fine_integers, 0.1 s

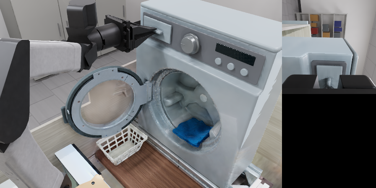R 402 120 426, 100 -1 -4, 4 1 100, 5. Camera -41 -324 688, 54 59 -60, 74 -67 0
40234,12005,42568,12324,12349,11773,521

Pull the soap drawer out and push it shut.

37437,11982,42567,12192,12202,11868,0
